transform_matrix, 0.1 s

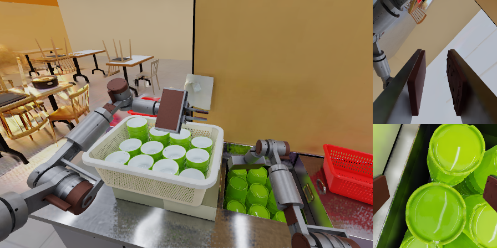R 746 -283 75, 50 3 -87, 5 -100 0, 84. L 594 -64 473, -25 -97 -5, 62 -19 76, 18. Base. Camera 53 3 751, 87 -1 -50, -1 -100 0
right matrix: 0.867 0.048 0.496 0.746 0.039 -0.999 0.028 -0.283 0.496 -0.005 -0.868 0.075; gripper: 0.084
left matrix: 0.746 0.619 -0.247 0.594 -0.160 -0.194 -0.968 -0.064 -0.647 0.761 -0.046 0.473; gripper: 0.018
base: 0.000 0.000 0.000

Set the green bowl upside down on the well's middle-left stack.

right matrix: 0.867 0.049 0.496 0.747 0.041 -0.999 0.028 -0.283 0.496 -0.004 -0.868 0.079
left matrix: 0.745 0.620 -0.247 0.595 -0.158 -0.195 -0.968 -0.063 -0.648 0.760 -0.047 0.473; gripper: 0.017
